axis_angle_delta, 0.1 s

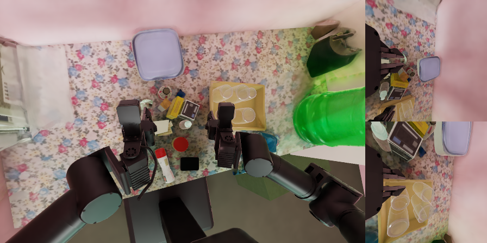R 337 -166 75, 55 -28 -79, -17 -96 23, 20. L 380 114 176, 62 -20 -76, -10 -98 17, 15. Camera 327 145 782, 1 -24 -97, -18 -96 24

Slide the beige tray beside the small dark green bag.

right position: -0.4 -0.2 -2.9; rotation: 0.13 0.88 -0.46 0.7; gripper: 2.1
left position: 0.0 0.0 0.0; gripper: 1.6
